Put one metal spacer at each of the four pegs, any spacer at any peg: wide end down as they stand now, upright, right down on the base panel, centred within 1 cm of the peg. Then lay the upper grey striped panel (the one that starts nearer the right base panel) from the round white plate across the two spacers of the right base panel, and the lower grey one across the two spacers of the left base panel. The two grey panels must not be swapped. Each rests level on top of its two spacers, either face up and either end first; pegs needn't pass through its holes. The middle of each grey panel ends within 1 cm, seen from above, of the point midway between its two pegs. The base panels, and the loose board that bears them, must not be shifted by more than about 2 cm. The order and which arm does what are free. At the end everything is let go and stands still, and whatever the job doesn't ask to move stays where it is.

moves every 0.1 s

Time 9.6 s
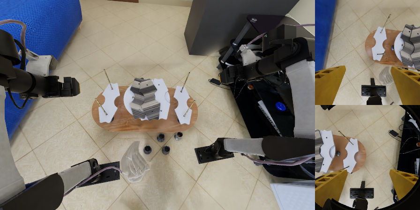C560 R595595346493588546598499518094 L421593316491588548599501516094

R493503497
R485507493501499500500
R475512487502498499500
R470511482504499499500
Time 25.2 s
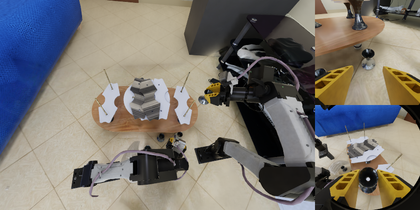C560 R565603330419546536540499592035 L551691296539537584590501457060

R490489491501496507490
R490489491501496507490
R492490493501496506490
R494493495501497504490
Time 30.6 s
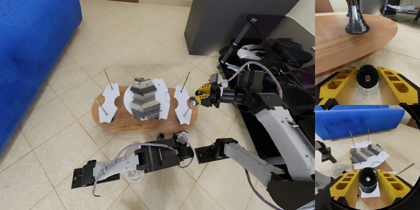C560 R554605329414540533535499594035 L558694311531536588594500467036

R501505501 L497497495
R501506501 L492494487
R501508501 L488492480
R501508501 L482488471499501501490
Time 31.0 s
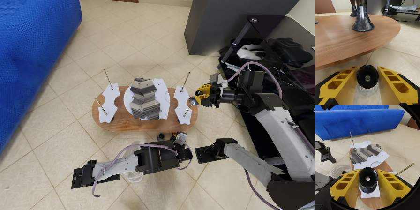C560 R554605329414539533535499594035 L553694308529536589595501469036

R501509501 L480485466498503501490
R501509501 L488485475498503499490
R501509501 L488478480497504498490
R501509501 L484470483497505498490
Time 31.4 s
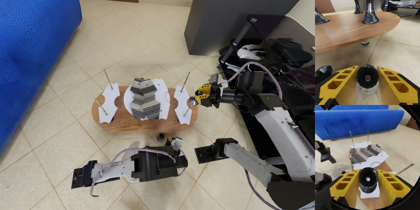C560 R554605329414539533535498593035 L544694300529540587594506466036

R501509501 L483465481496506498490
R501509501 L490454483496506495490
R501509501498501498490 L495446486495506493490
R501509501 L495443488495506493490
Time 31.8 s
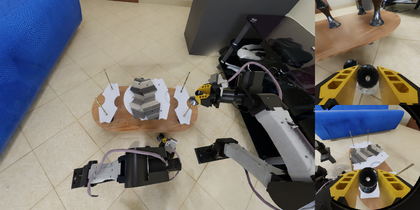C560 R554605329414539533535498593035 L534686295532545583591509460036

R501509501498501498490 L502456492496505492490
R501509501 L502457493496505493490
R501509501 L497456494496506495490
R501509501 L493446495496506495490
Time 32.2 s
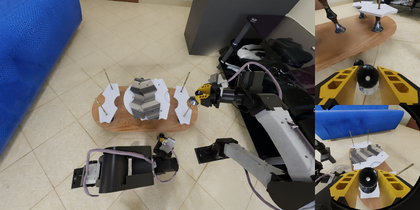C560 R554605329414539533535498593035 L529676292535549580590507456036

R501509501 L496441498496506493490
R501509501 L494442500496506494490
R501509501 L492446502496506495490
R501509501 L490447505497506495490
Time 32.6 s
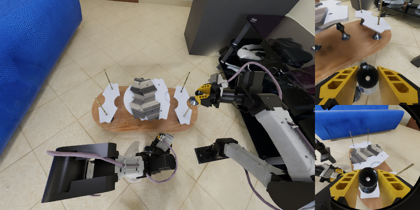C560 R554605329414539533535498593035 L525661292540552575587504451036

R501509501498501498490 L489448506497506494490
R501509501 L488449506497506495490
R501509501 L486450508498507495490
R501509501 L485450509498507495490
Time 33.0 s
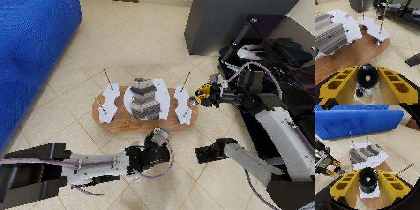C560 R554605329414539533535498593035 L518649295543555572586501448036

R501509501 L483451510498508495490
R501509501 L491463506499507496490
R501509501498501498490 L492462508500507495490
R501509501 L488461512500507496490
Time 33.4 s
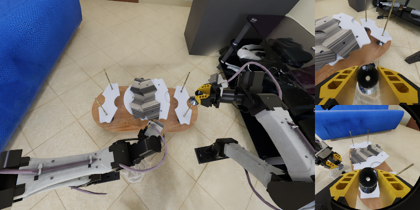C560 R554605329414539533535498593035 L511642298544559568584500445036

R501509501 L484451517500506494490
R501509501 L495453512502506492490
R502509501498501498490 L496453513503507492490
R502509501498501498490 L490455517502508494490
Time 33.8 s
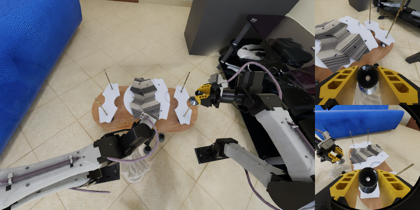C560 R554605329414539533535498594035 L504636303545561566583499445036

R501509501498501498490 L482451522503507494490
R501509501498501498490 L493453515505508492490
R502509501498501498490 L493455514505509493490
R502509501498501498490 L487458516504508494490
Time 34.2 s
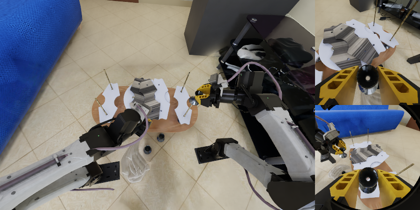C560 R554605329414539533535498594035 L496630310545562564583497444036

R501509501498501498490 L481454522505507494490
R501509501498501498490 L490456515507508493490
R501509501498501498490 L491457514508509494490
R502509501498501498490 L486459516507509495490
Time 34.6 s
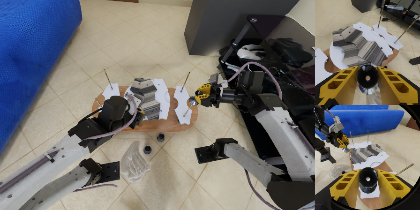C560 R554605329414539533535498594035 L489625317546562564583496444036

R501509501 L479456522508508495490
R501509501498501498490 L488460515508508495490
R502509501498501498490 L489464514507510496490
R502509501498501498490 L485465516507509496490
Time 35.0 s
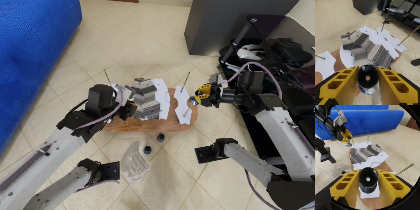C560 R554605329414539533535498594035 L480621324548561564582495443036

R501509501498501498490 L478461522508508496490
R501509501498501498490 L487464514509509496490
R502509501498501498490 L487464514510510496490
R502509501498501498490 L483464516509509497490
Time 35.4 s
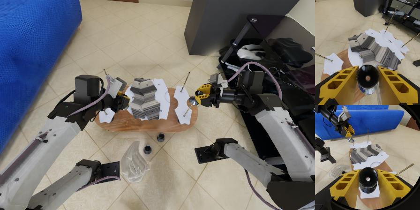C560 R554605329414539533535498594035 L472618331550559563581494442036

R501509501498501498490 L476463522509508497490
R501509501498501498490 L486465515510508497490
R502509501498501498490 L486466515511509497490
R502509501498501498490 L482465516510509497490
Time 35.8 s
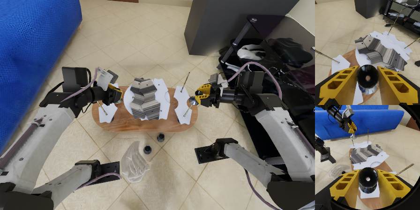C560 R554605329414539533535498594035 L463615338552558563580493440036

R501509501498501498490 L474464522511508497490
R501509501498501498490 L483466515511508498490
R502509501498501498490 L484467514511509497490
R502509501498501498490 L481466516511509497490
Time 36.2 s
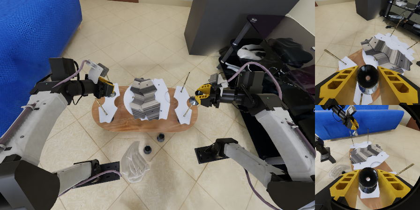C560 R554605329414539533535498594035 L454613344554556562578492438036

R501509501498501498490 L473465522512508497490
R501509501498501498490 L482468515512508498490
R502509501497501498490 L483467516513509498490
R502509501498501498490 L481467518512509497490
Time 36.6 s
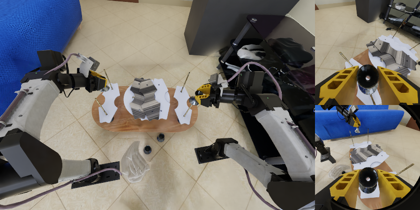C560 R554605329414539533535498594035 L445611351558553562576492436036

R501509501 L473466524513509497490
R501509501498501498490 L481470517512508498490
R502509501498501498490 L484469519514509497490
R502509501498501498490 L484467522514510497490
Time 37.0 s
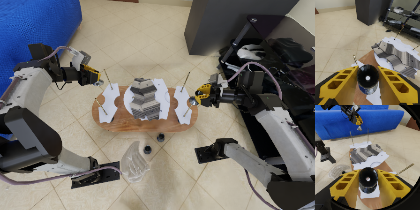C560 R554605329414539533535498594035 L436609359562549561573492433036

R501509501498501498490 L481467525514510496490
R501509501498501498490 L487471517512508497490
R502509501497501498490 L495472515513508497490
R502509501498501498490 L501470516512508497490
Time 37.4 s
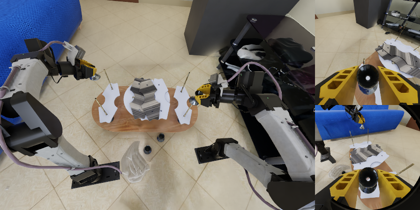C560 R554605329414539533535498594035 L431609366566545560570493429036

R502509501 L502471517512508497490
R502509501498501498490 L503475514510508497490
R501509501498501498490 L504475507509507497490
R501509501498501498490 L507475505509506498490
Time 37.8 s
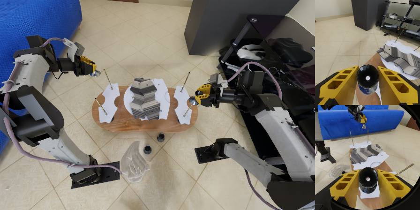C560 R554605329414539533535498594035 L430609371569542558567493426036

R502509501497501498490 L510475504509505498490
R502509501498501498490 L511476505508505498490
R501509501 L511477506508504498490
R502509501498501498490 L512478506507504498490
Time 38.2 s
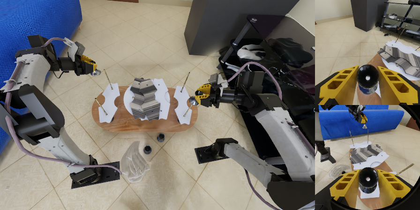C560 R554605329414539533535498594035 L430609373570541559566495425036

R502509501498501498490 L512478504506504498490
R501509501498501498490 L511479503506503498490
R501509501498501498490 L509478502506503498490
R502509501497501498490 L508478500506503498490
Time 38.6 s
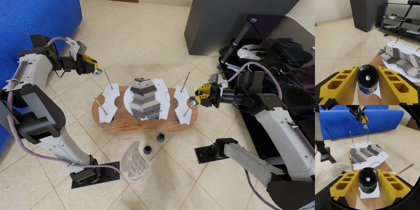C560 R554605329414539533535498594035 L431609374570540559565496425036

R502509501498501498490 L508478499505503498490
R502509501 L508478499505503498490
R502509501498501498490 L508478499505503498490
R502509501497501498490 L507479499505503498490
R502509501497501498490 L505483499504502499490
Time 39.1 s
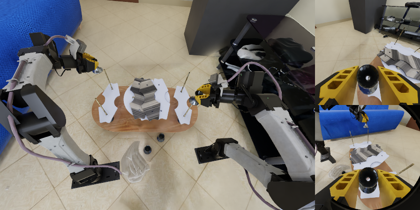C560 R554605329414539533535498594035 L433606375572538558564497423036

R501509501498501498490 L503488498
R501509501 L502492498
R502509501498501498490 L501494498
R502509501498501498490 L501494498
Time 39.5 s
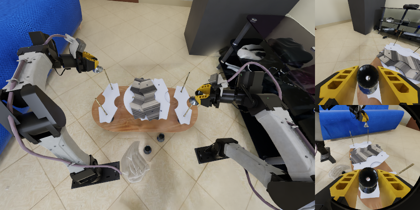C560 R554605329414539533535498594035 L433605375572537558563497423036

R502509501498501498490 L501495498
R502509501498501498490 L500495498
R501509500497501498490 L500495498
R502509501497501498490 L500495499
R502509501498501498490 L500497499
R501509501
